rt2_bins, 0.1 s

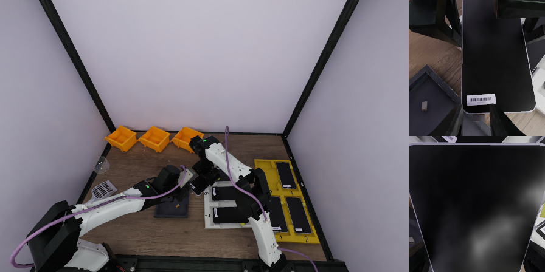R 348 -57 103, -2 0 -100, -70 -71 2, 76. L 299 23 124, 50 -52 -70, -72 -69 0, 22. Camera -83 -48 859, 69 0 -73, 2 -100 1

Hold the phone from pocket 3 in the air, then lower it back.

0 128 128 128 128 128 128 154 128 128 128 128 128 128 191
